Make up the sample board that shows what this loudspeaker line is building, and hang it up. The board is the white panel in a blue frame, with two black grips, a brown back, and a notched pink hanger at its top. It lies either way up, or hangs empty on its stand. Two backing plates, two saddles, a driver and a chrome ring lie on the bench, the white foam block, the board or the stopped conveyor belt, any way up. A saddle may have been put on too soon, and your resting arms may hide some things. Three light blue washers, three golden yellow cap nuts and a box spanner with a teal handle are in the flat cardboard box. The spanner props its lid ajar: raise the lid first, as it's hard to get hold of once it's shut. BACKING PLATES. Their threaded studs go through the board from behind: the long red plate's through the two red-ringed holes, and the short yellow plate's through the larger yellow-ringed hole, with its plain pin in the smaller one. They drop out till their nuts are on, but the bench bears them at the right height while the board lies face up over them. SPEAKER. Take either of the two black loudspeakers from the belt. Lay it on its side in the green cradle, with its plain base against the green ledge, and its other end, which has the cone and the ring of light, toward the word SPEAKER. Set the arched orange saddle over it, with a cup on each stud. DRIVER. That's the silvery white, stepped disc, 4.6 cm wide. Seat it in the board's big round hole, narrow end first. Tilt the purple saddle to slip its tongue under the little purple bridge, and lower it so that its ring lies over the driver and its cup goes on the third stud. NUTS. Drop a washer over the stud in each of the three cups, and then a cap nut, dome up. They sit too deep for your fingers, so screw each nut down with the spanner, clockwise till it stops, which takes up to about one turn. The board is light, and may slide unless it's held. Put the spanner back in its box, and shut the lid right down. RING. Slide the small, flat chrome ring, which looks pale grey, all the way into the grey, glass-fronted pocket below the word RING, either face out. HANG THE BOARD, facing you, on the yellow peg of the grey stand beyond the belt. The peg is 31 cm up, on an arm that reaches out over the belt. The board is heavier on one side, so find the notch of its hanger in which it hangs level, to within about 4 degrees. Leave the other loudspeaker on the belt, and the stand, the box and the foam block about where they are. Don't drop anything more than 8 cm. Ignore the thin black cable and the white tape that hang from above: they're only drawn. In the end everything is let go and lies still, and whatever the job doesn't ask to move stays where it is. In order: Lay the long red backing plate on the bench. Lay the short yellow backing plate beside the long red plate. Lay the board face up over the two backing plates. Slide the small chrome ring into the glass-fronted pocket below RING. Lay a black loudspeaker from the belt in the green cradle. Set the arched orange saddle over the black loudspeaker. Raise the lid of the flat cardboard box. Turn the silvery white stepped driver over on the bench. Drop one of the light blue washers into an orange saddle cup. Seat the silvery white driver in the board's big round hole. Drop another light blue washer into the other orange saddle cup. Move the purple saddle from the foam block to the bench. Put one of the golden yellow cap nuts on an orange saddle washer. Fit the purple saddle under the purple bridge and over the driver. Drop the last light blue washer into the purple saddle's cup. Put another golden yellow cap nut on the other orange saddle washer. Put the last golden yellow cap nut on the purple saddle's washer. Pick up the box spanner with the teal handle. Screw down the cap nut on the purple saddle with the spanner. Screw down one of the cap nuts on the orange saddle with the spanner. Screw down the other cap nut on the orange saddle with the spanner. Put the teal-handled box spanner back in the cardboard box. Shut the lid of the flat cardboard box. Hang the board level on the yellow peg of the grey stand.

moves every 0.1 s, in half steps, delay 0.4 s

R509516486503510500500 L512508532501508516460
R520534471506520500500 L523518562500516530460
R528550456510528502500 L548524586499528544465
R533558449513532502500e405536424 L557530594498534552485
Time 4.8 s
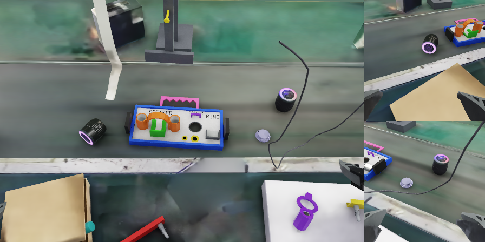C554 R604665339470557576592498538079e607661221 L401665318530557576592503461079e412662205

R533562444514534504500e394528423 L572534586497540554494
R532564442512534505500 L574536576494542553500
R532566442514532506500 L579538558493544555500
R531564445518530508500 L581538546491544553500
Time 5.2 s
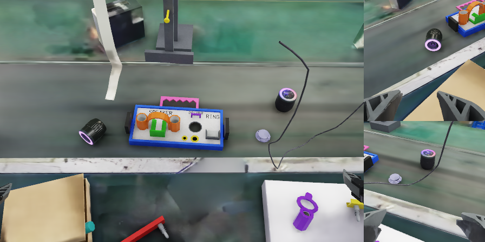C554 R609671334482552583597495524079e596667213 L405669331524564573583525451034e402658212

R528558451517526507500 L589540528490544552500
R525552456514522506500 L590540516489544550500
R513530475508512503500 L596540497487548549500
R505514490503506503500 L596538487484548549500
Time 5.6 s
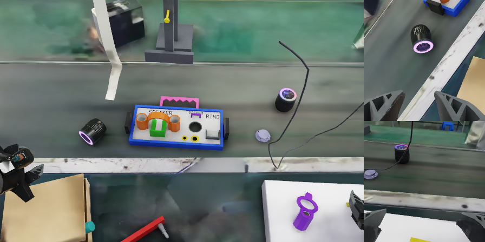C554 R616683323501542591600496501079e575672201 L419675346516574565551550430031e387644230

L602538468483548547500
L604536458485550546500
L604536445482548540500
L600532441482546537500
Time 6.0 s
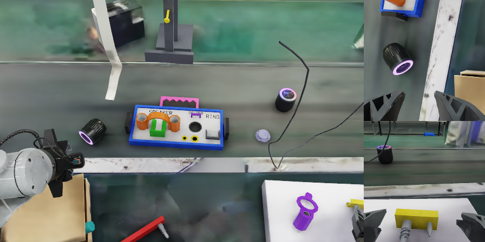C554 R620690317511534593599500488079e561674198 L437682349506583555507555417031e382625253

L597528435484544533500
L596526430484542530500
L594526425484538527500
L592524426484536525500
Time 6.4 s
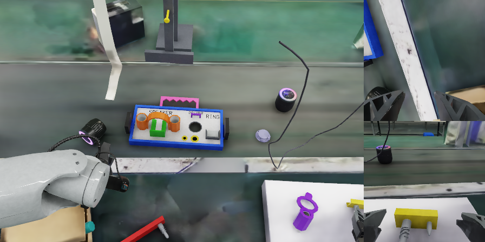C554 R620691317511534593599500488079e560674198 L457689341496589545463540416031e391607281

L589522423485536522500
L586518426486534520500
L573512438490530519500
L567512443489524515500
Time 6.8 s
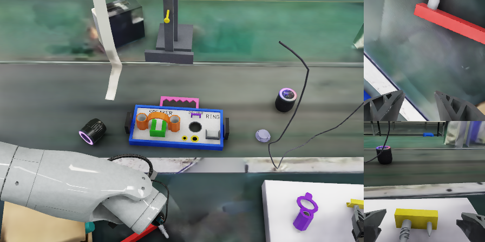C554 R620690317511534593599500488079e560674198 L476694326488593536434520427031e414598303

L539508465494514508500
L518502490e526494499
L503500500e507492496
hold
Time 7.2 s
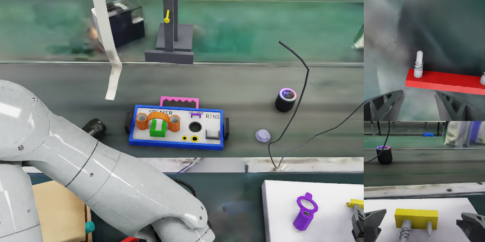C554 R620690317511534593599500488079e560674198 L492698311482594530418503443031e441592313

hold
hold
L494532505
L490562509
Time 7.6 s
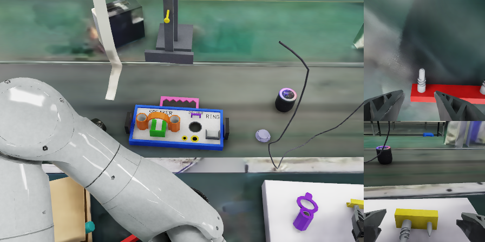C554 R620690317511534593599500488079e560674198 L495699308481594529416500446031e448592314

L487568506
L490560506
L493534504
L494512500
hold
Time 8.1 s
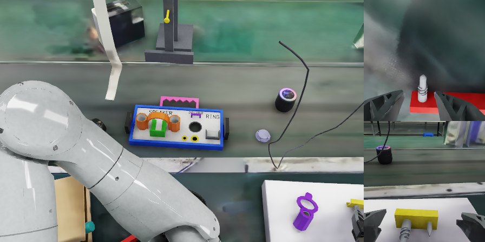C554 R620690317511534593599500488079e560674198 L495706310482594529416500446031e449596316

hold
L500500500500500500470
L500500500500500500470
L500500500500500500484
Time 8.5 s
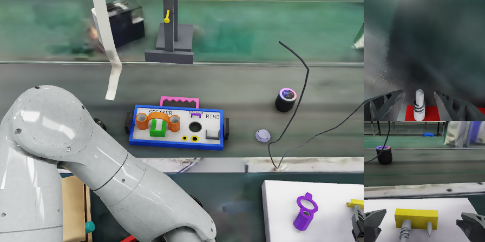C554 R620690317511534593599500488079e560674198 L494712310481594529416500446031e451600317

L500500500500500500494
L500500500500500500494
L500500500500500500494
hold
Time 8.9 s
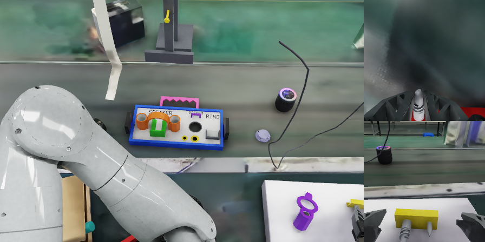C554 R620690317511534593599500488079e560674198 L494712310481594529416500446008e451599317

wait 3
L500466500
L500432500
L507434507487508498494
L511454512475516496494
L512472522469518495494e465462475
L513484523468520494494e471482486
L509490525468518494494
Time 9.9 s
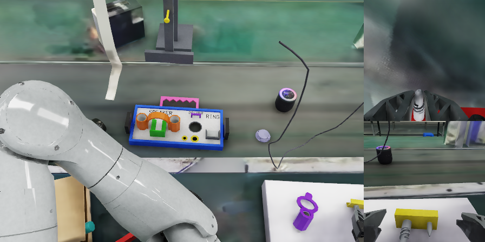C554 R620690317511534593599500488079e560674198 L493705310481595526415497447008e448594315

L509492522465518494494
L509492519465518491494
L510494520467518490494
L510494518465518488494
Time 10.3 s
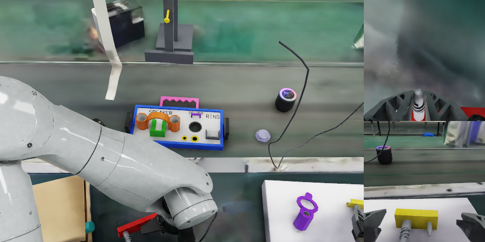C554 R620690317511534593599500488079e560674198 L496700311487599505408490462008e441588311

L512494519465518488494
L512494519467518484494
L513494518467518484494
L512494516470516484494
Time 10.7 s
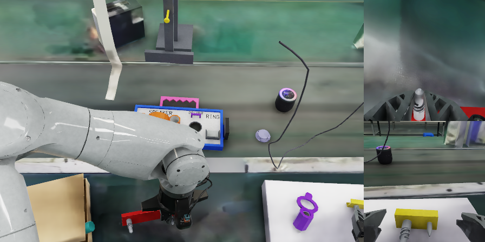C554 R620690317511534593599500488079e560674198 L498698314492598481403488480008e437593313

L512496516474514486494
L506498510488506492494e522500504
L503500506e517484498
L496498504
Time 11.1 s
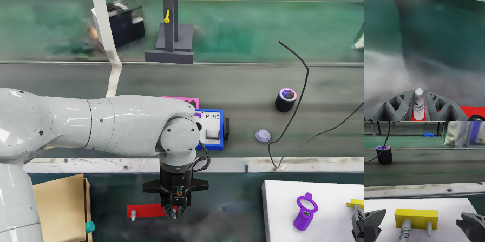C554 R620690317511534593599500488079e560674198 L500697316497591458400495496008e437600316

hold
hold
hold
L499524499
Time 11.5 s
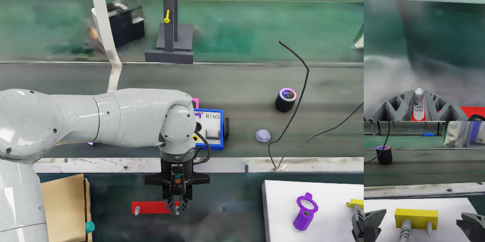C554 R620690317511534593599500488079e560674198 L501697318500587451400500500008e440602317

L499550499
L500548497
L501534499e527500503
L501516501e523488501
L494504505
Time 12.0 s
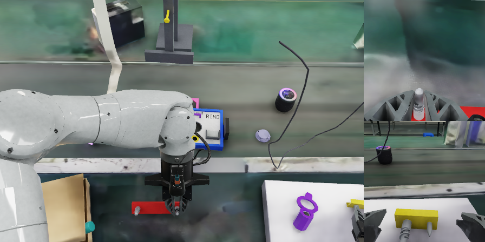C554 R620690317511534593599500488079e560674198 L501699318500587451400500501008e440603317

L494502505
L496502504
L497502503
L497502503
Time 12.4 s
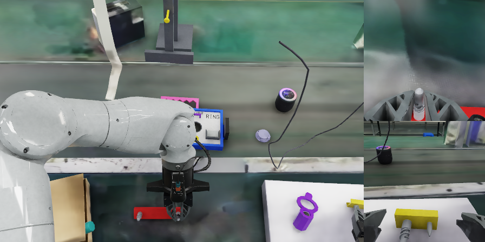C554 R620690317511534593599500488079e560674198 L501705317500587450400500501008e443604318

L497502503
L497502503
L497502503
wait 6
L499502501499500501514
L499502501499500501514
L501500499499500499511
L503498497
hold
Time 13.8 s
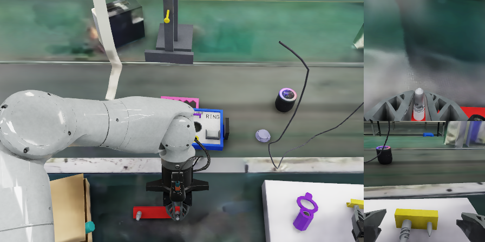C554 R620690317511534593599500488079e560674198 L501705318500587451400500501009e443604318

hold
hold
L501478504
L502456511
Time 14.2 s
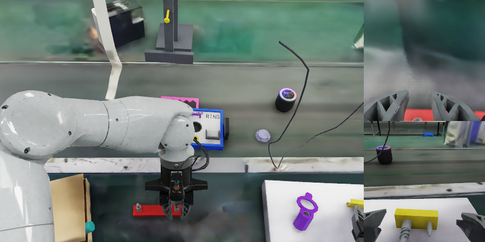C554 R620690317511534593599500488079e560674198 L501705318500587450400500500020e443604318

L502446520
L500446524
L499468517e508474491
L501488510e509484495
L498500504
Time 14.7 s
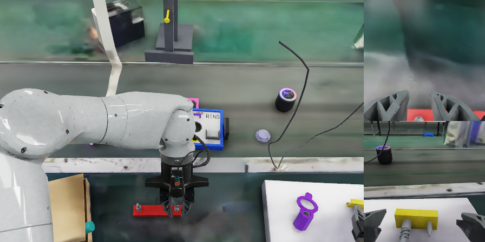C554 R620690317511534593599500488079e560674198 L501700319499586449400500501020e443602317

hold
hold
R500480500496500501500
R500460500492500500500
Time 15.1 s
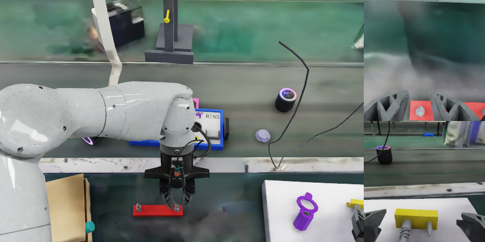C554 R620690317511534593599500488079e560674198 L501694321500587450400500501020e444598316

R496462501485500498500
R493480501479500500500
R491508502482498500500
R491530502484498501500
R494528500490500501500
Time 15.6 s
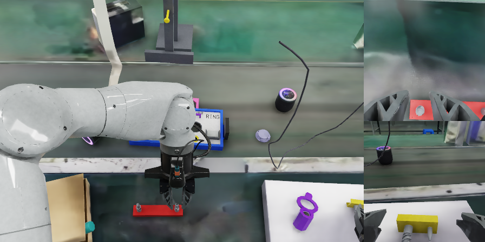C554 R620687317511538592599501487079e563673198 L501694321500587450400500501020e444598316

R497510500
hold
hold
hold
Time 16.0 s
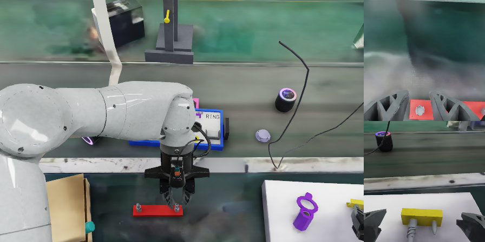C554 R618688317511549586599500488079e568672198 L501694321500587450400500501020e444598316

hold
R503528516
R507554534
R503560540
R501550537
R500528521
R500508508
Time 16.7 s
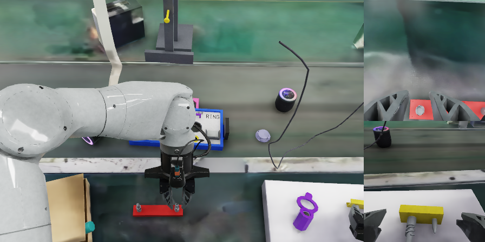C554 R619693319512550586599499487079e568673199 L501694321500587450400500501020e444598316

hold
hold
R501500501500502500460
R501500501500502500460
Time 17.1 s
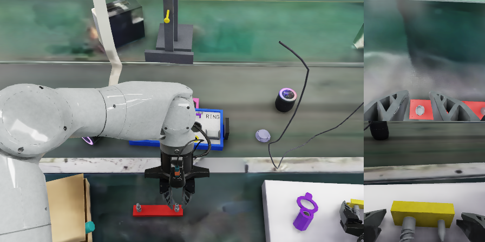C554 R619701324511550586599500488079e570676203 L501694321500587450400500501020e444598316

R499500501501500501460
R500500500500500500460
R500500500500500500460
R500500500500500500460
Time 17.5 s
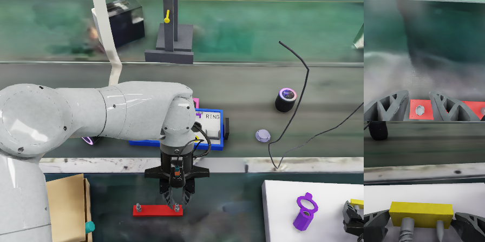C554 R619701324511550586599500487063e570676203 L501694321500587450400500501020e444598316

hold
hold
hold
hold
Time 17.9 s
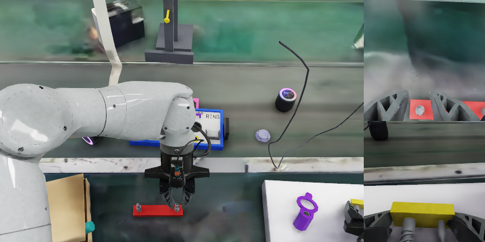C554 R619701324511550586599500487059e570676203 L501694321500587450400500501020e444597316

R500464500 L487482525505488509540
R501430501 L475464550510476515540
R495434545495490486490 L461458580517462519540
R487462584489482472490 L454462595519452521526
R474484612486476467490 L447474603521448521514e505470485
R472498616485472465490 L446484605521448521500e512478489
R467504616482468462490e619458595 L444492606521446521500
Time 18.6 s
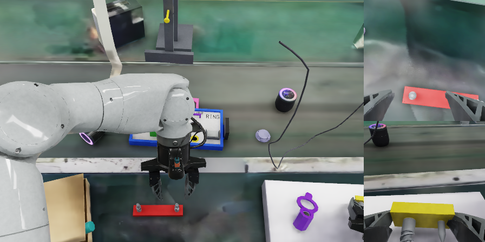C554 R619694325511551585599499488059e574676205 L498690328499589454401493489059e444594315

R467506613482468459490e616442606 L446496605522444518500
R463508611480464456490 L447498603522444515500
R460508608478462455490 L447500603520444514500
R456504601477458453490 L447504603521444511500
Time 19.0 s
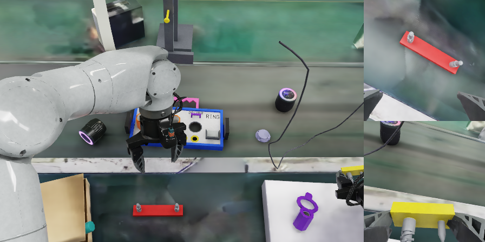C554 R615691346510557581597475505059e594673220 L488685348500594467414483452078e444590313

R454504595476454452490 L446508602521444508500
R451500584479452452490 L448520600519444507500
R445496576479450452490 L449530599518444505500
R436496563478446455490 L456540582515454502500
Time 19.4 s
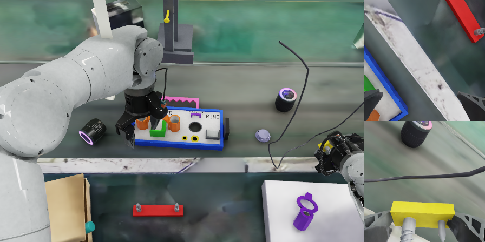C554 R607694367509566574580451534059e613660243 L477685369500598482443485419078e445593314

R429494553478444458490 L462544569514462501500
R426496531479446462490 L479530537508480500500
R424498517481446463490 L494514511503494500500
R419502497481446466490
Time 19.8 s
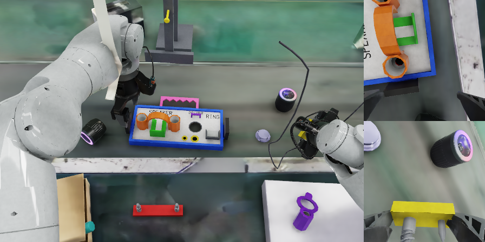C554 R596697381508576565545439566059e617649265 L467688389500600495479495402078e447602318

R417504483479444468490
R413504465481442469490
R409506455480442472490
R406508439480442475490 Le511498501
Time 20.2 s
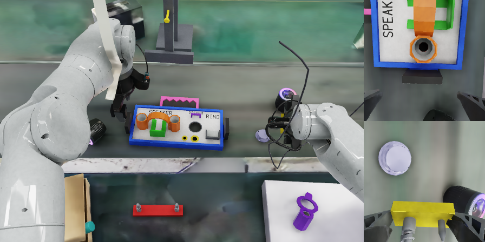C554 R581697386506583555497445584059e612647280 L463693395500600500492500400078e448609320

R408506432482444476490 Le513498499
R412506423484446479490 L493498501
R415506420485448484490e493480519
R420506416487452485490e493474519
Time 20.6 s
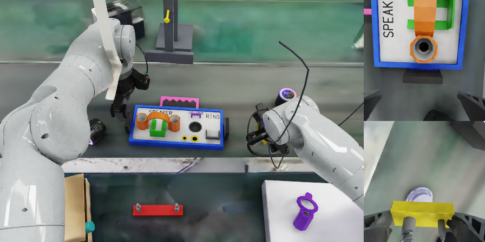C554 R564699378504590544452463580059e608645287 L464693395501600500492500400078e449608320

R425502416488454484490
R426504411488456487490
R426504408488458489490
R427506407488460492490e480484529
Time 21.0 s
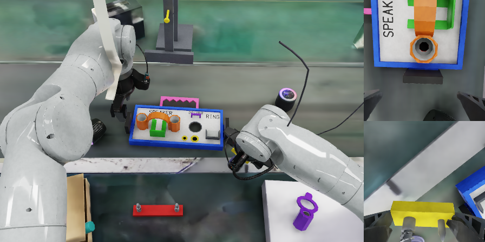C554 R546701362502594534422481559059e606644291 L463693396500600500492500400078e450608320

R427504407489462494490e475468535
R434502408491462492490
R435502406492462494490
R443504415492468494490e458474540
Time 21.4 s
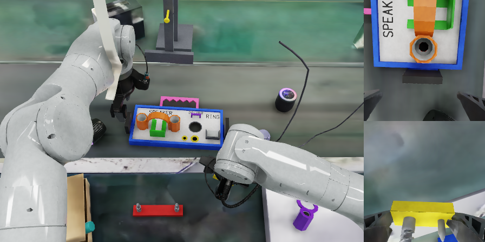C554 R532702344502597526406492534059e602643296 L463693395500600500492500400078e450608320

R451504424493472495490e457472539 Le511500501
R474500462497484497490 Le511500501
R492500488500494497490 L493500501
hold
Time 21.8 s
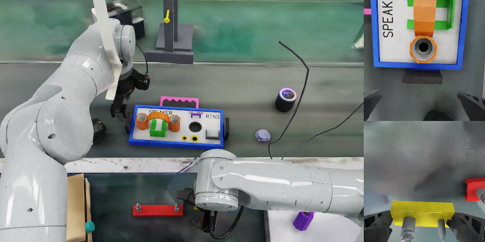C554 R518703325500598519401498510059e596638302 L463693395500600500492500400078e450608320

hold
hold
hold
hold
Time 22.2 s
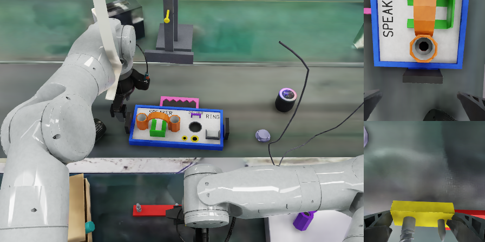C554 R513703318500599517400500500059e592635307 L463693396500600500491500400078e451607320

R500524500
R500550500
R500550494
R502536493e495480507
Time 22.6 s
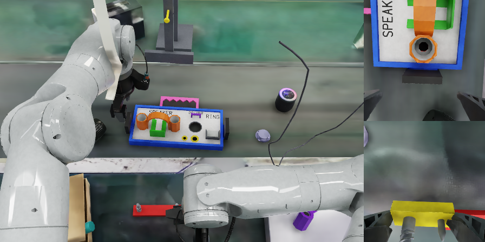C554 R513703318500599517400500500059e591635307 L463693395500600500492500400078e451607320

R499518496e497472508
R505504503
R503502500
hold
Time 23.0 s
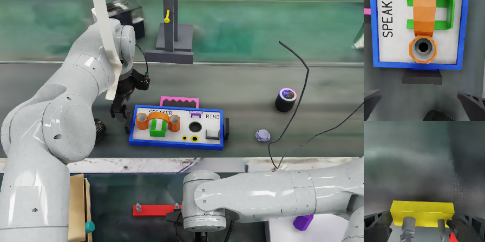C554 R513710318500599517400500500059e591637307 L463693395500600500492500400078e451607320

hold
R500502500499500501514
R500502500499500501513
R501502499500500500511
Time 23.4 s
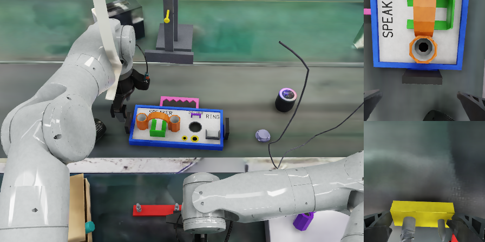C554 R513711318501598517400501500059e590634308 L463693395500600500492500400078e451607320

hold
hold
hold
hold
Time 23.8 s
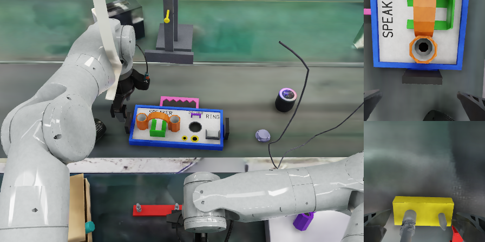C554 R514711318500599517400500500070e591634308 L463693395500600500492500400078e451607320

R499476499
R499454496
R497440500
R499440501e500436506
R498464504e498446507
R501484510
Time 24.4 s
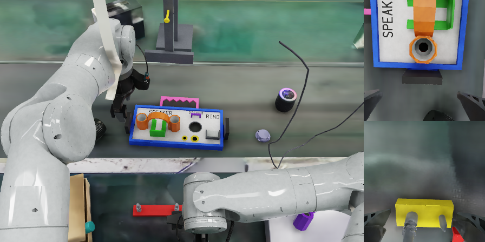C554 R514709317501599516400501500070e591633308 L463693395500600500492500400078e451607320

hold
hold
hold
hold
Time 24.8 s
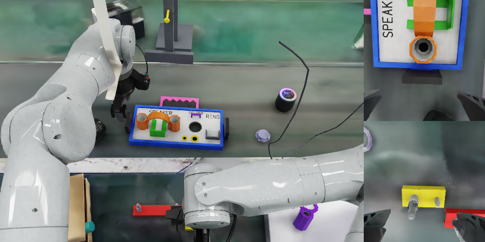C554 R514701317500599517400500500070e591625308 L463693395500600500492500400078e451607320

R511496533498522507509 L501500499
R526492565496542514509 L502502496
R543490599493560519505 L502502496
R546490609492568521500e540488470
R550490616490572519500e525488480
R551486618489570518500
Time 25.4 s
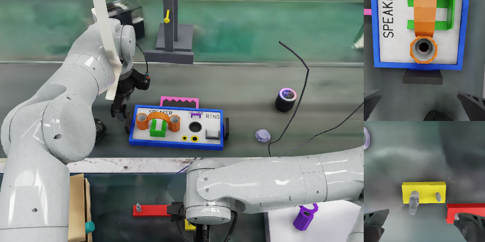C554 R515700320499599516400497509076e593625307 L464693395500600500492500400078e451607319

R551486618488572519500
R550488616486572518500
R549490615483570517500
R546490615482570516500
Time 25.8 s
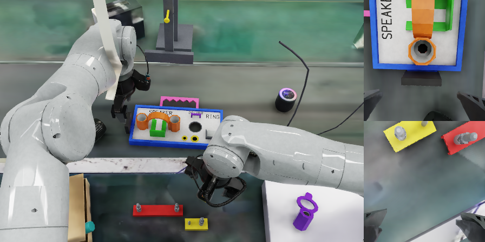C554 R523698341491599511417486553078e599624302 L464693395500600500491500400078e451607319

R549490612481570514500
R546490612481568514500
R541492600482562513500 Le511502501
R536494586482554510500 Le511502501
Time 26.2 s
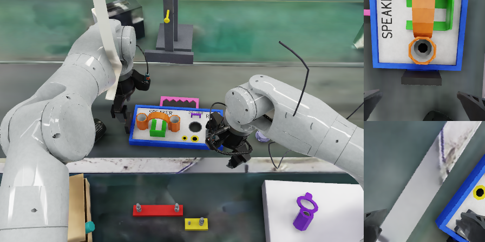C554 R533695364483598507455486588078e597625304 L464693395500600500492500400078e451607319

R521498548490530506500 L494500503
R506498516497510503500
hold
hold
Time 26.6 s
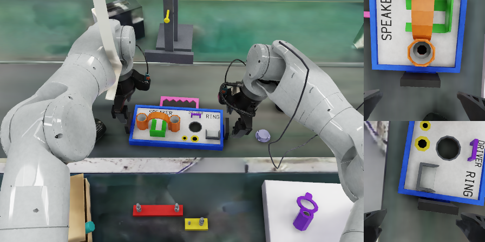C554 R542693385476597503499497600078e588626310 L464693395501600500492500400078e451606319

hold
hold
hold
R494522500 L501520499
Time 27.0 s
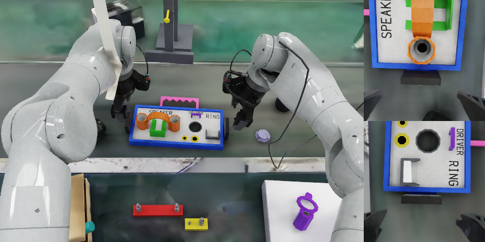C554 R543693389475597503508499600078e583627313 L463693395500600500492500400078e452606319

R489542499 L501542499
R485558498 L500560494
R485560498 L499562496
R487554498 L499552499
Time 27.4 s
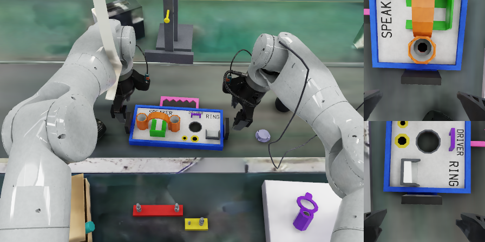C554 R543693389474597503508499600078e583627313 L463693395500600500492500400078e452607319

R490546498 L499542499
R496526498 L500522500
R500510497 L499508499
hold
